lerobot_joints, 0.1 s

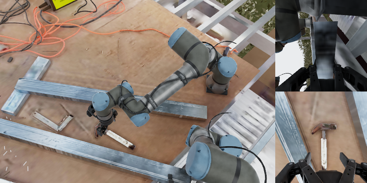R joints -44 -133 -59 -77 92 68, 629 220 131, 0 0 -100, -38 -93 0, 88. L joints -14 -122 -115 -107 71 -93, 262 413 39, 8 -96 -27, 2 27 -96, 44. Camera 393 636 1287, 9 -50 -86, -99 -17 0
{"right_j1.pos": -43.7, "right_j2.pos": -133.1, "right_j3.pos": -59.4, "right_j4.pos": -77.2, "right_j5.pos": 91.5, "right_j6.pos": 68.3, "right_grip.pos": 100, "left_j1.pos": -13.5, "left_j2.pos": -122.2, "left_j3.pos": -115.2, "left_j4.pos": -107.1, "left_j5.pos": 71.2, "left_j6.pos": -92.6, "left_grip.pos": 50}

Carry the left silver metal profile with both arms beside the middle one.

{"right_j1.pos": -43.7, "right_j2.pos": -133.1, "right_j3.pos": -59.4, "right_j4.pos": -77.2, "right_j5.pos": 91.5, "right_j6.pos": 68.3, "right_grip.pos": 100, "left_j1.pos": -13.9, "left_j2.pos": -116.8, "left_j3.pos": -116.3, "left_j4.pos": -104.8, "left_j5.pos": 71.8, "left_j6.pos": -93.5, "left_grip.pos": 4}
